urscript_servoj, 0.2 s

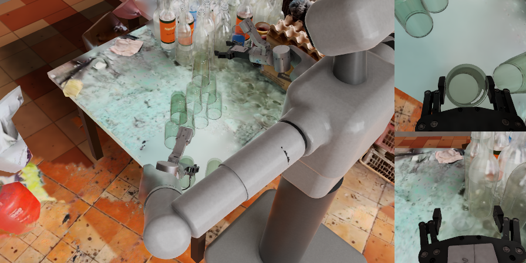R joints 1 8 -1 -100 8 27 7, 569 -222 195, 95 14 -28, 14 -99 -2, 70. L joints -54 83 100 -113 -49 4 -18, 316 211 96, 35 -62 -70, -87 -50 0, 53. Camera -251 725 1176, 46 -45 -76, -69 -72 2
servoj([0.0208, 0.1425, -0.0155, -1.7516, 0.1337, 0.4769, 0.1157]) # right
rq_move(0) # right
servoj([-0.9419, 1.4551, 1.7368, -1.9639, -0.8487, 0.0661, -0.3183]) # left
rq_move(60) # left

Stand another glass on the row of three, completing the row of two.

rq_move(118) # left
